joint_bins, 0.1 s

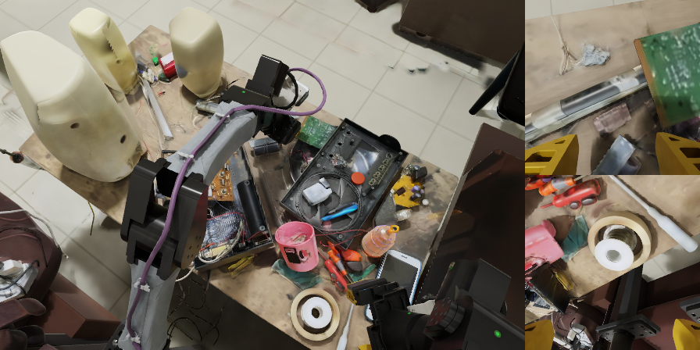R joints -7 85 75 -83 -22 39, 242 -128 168, -1 37 -93, -73 -63 -25, 72. L joints 4 132 111 -37 8 14, 570 178 78, 52 -10 -85, -21 -98 -1, 46. Camera 150 0 757, 37 20 -90, 48 -88 0

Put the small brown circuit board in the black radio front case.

128 128 128 128 128 128 198 128 128 128 128 128 128 129
